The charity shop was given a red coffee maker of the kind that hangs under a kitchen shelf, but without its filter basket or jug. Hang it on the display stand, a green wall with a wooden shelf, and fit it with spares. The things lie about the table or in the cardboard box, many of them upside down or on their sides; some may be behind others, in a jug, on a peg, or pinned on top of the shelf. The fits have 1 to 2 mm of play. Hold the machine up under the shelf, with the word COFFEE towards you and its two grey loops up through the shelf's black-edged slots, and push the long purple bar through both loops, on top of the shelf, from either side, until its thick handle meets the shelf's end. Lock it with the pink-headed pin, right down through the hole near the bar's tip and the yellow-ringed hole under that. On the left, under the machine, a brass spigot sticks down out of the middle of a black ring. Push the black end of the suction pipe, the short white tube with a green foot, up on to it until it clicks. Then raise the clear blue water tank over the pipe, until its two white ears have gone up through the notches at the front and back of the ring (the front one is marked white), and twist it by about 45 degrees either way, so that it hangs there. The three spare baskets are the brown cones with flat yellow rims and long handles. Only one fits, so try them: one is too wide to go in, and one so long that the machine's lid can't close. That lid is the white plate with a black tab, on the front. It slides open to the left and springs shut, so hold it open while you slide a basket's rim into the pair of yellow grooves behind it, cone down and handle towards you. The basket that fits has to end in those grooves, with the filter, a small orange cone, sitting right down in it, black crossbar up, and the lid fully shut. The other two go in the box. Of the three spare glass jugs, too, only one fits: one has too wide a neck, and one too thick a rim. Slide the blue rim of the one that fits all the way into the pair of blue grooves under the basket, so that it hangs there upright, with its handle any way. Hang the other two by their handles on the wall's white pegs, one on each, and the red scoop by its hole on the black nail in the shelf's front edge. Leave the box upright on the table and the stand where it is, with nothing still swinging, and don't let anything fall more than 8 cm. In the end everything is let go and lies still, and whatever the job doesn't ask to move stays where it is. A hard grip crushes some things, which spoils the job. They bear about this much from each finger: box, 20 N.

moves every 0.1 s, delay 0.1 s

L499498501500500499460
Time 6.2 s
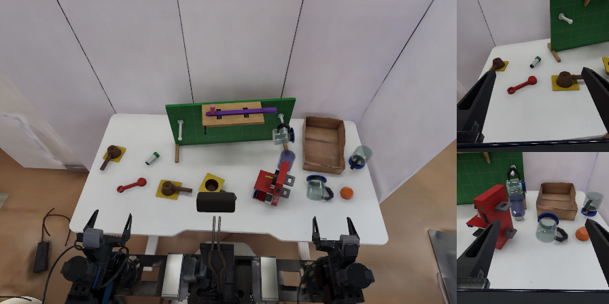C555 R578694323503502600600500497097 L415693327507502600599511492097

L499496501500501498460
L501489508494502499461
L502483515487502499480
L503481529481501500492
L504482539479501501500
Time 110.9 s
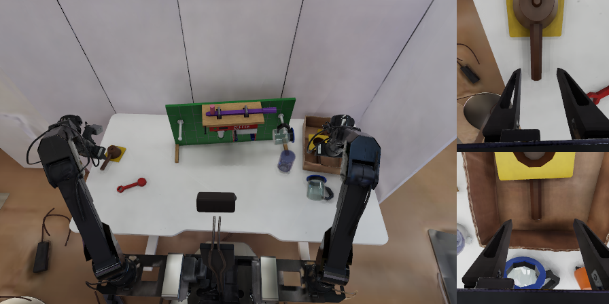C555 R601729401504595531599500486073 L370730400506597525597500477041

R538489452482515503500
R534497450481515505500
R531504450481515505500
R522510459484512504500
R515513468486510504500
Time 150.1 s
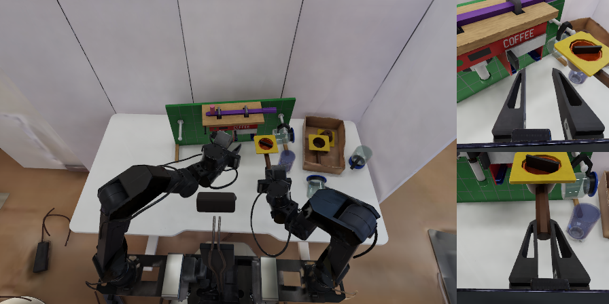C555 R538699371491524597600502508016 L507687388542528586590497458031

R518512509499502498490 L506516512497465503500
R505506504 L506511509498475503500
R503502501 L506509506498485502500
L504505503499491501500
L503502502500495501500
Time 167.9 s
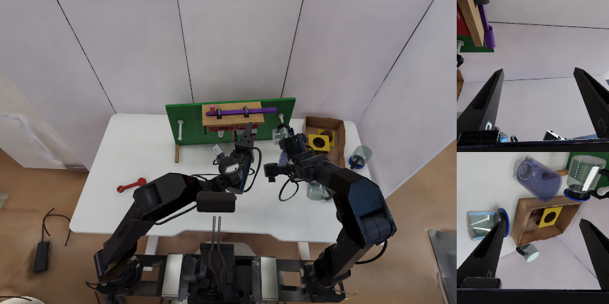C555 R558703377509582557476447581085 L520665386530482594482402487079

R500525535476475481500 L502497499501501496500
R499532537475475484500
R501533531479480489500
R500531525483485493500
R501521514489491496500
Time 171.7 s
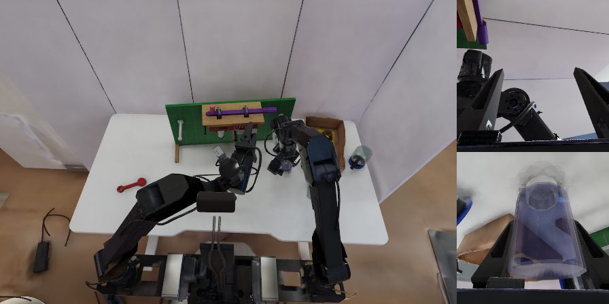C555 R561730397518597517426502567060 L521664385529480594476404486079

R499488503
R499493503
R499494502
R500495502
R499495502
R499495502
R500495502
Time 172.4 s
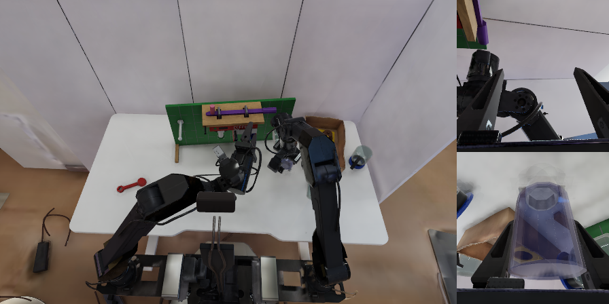C555 R561728397518597518426501567060 L521664385529480594476404486079

R500496501
hold
hold
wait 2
R499496499501502501490
R498492499501503503490
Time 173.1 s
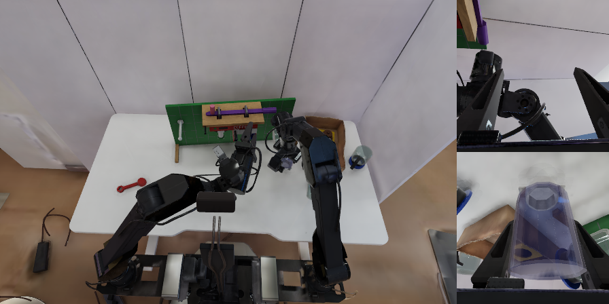C555 R561727398517597519426500567060 L521664385529480594476404486079

R494473497504507509490
R491457497506512514490
R488438497509516519490
R485430497511518522490
R482429498511519525490
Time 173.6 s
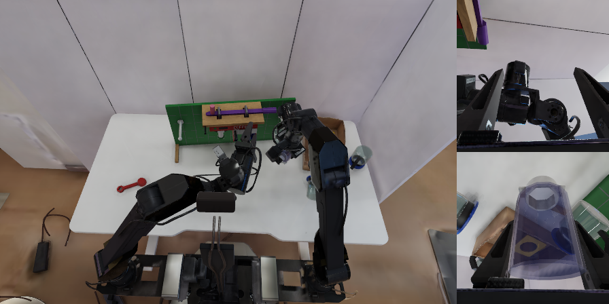C555 R556709396499597525444479580060 L521664385529480594476404486079

R479429499510519526490
R473433502509518528490
R467435503508517531490
R460444504503514535490
R453452504500510539490
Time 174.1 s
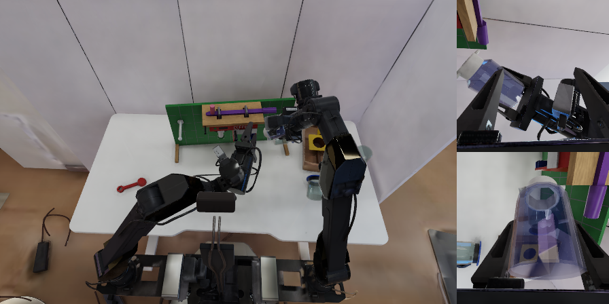C555 R540673396458579544501452587060 L521664385529480594476404486079

R451472508495503538490
R451489508490497536490
R463503509489495528490
R473511508490493520490
R485511506492495512490
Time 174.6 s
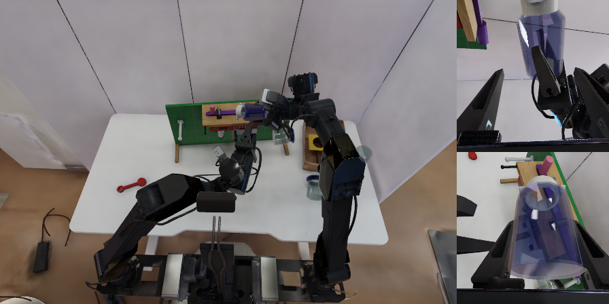C555 R520662399421549537524469592060 L521664385529480594476404486079

R492508504496497506490
R496505502498499503490
R498502500
hold
hold
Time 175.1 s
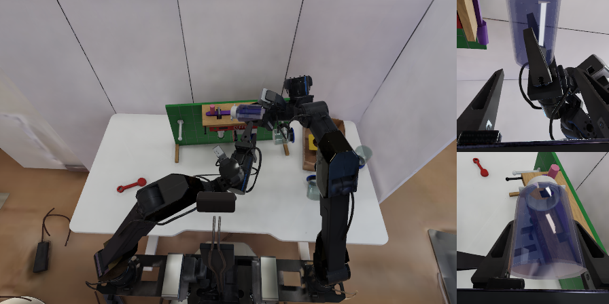C555 R517666401416544532523476594060 L521664385529480594476404486079

hold
hold
L502500505
L504499510
L507499520501501500500
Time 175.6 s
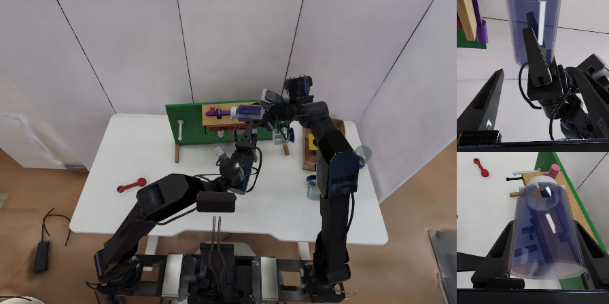C555 R517666401416544532523476594060 L522664386529480593476404486079

L508497528501502499500
L506497528
L504496523
L505495519
L505496518
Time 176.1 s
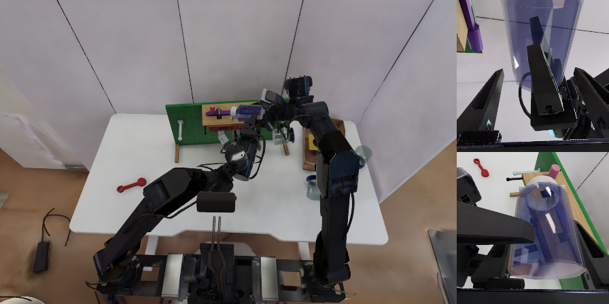C555 R517666401416544532523476594060 L526662397531479593475404486079

L503498514
L502498511
L501499506500500500460
L499499503501500500460
L499500501500500500460
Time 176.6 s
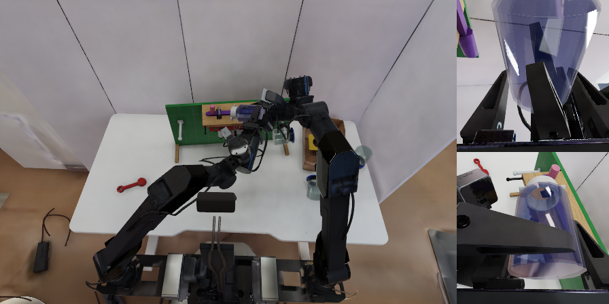C555 R517666401416544532523476594060 L527662401531478593475404486063

L499500501500500500460
L499500501500499500460
L499500501500499500460
hold
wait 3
R500500500500500500516
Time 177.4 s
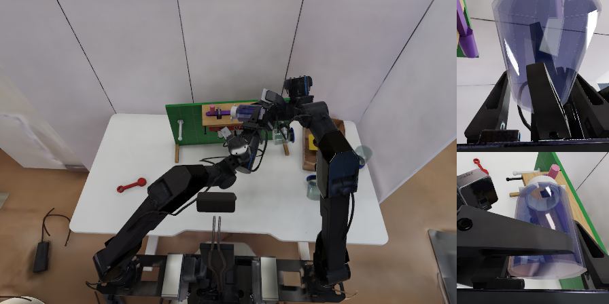C555 R517666401416544532523476594060 L527662401531478592475404486061

R500500500500500500516
R500500500500500500513
R500502501 L500496499
R500502501 L499495499
R500502501 L499495499
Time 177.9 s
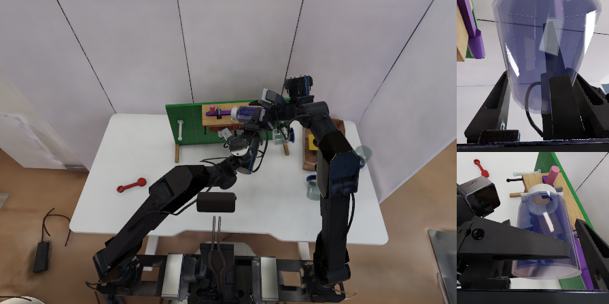C555 R517665401416543532523476594075 L528664402531480593477404487061

L499495499
R503498499 L500497499
R506495498
R514492495
R522488494
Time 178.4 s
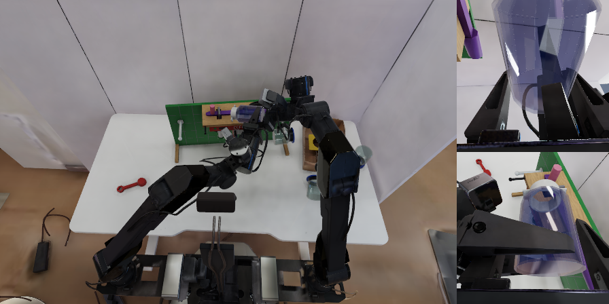C555 R518665400415544531523478595075 L527663402531479593476404486061

R525485493
R524484493
R517489495
R510493498
R504497499
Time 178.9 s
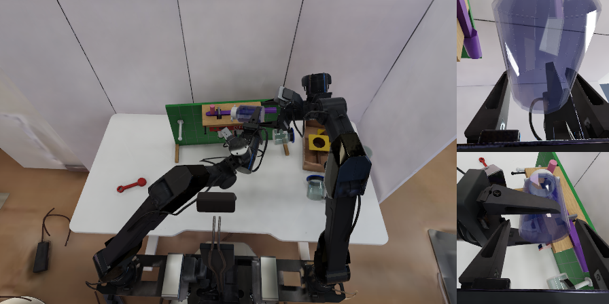C555 R527660397416544531523477595075 L527663402531479593476404486061

R502498499
hold
hold
hold
R502502500498503500517
R503505501496505500517
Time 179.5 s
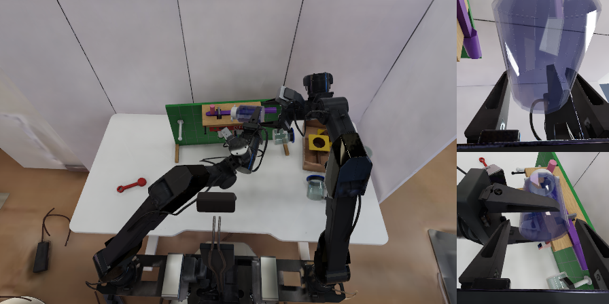C555 R528659396416543531524477595079 L527663402531479593476404486061

R510514500488514502509
R516523501480523504500
R526533505477529507500 L501505498500500503490
R533538511476534509500 L503509495499499505490
R544544519477536512500 L508526486498497515490
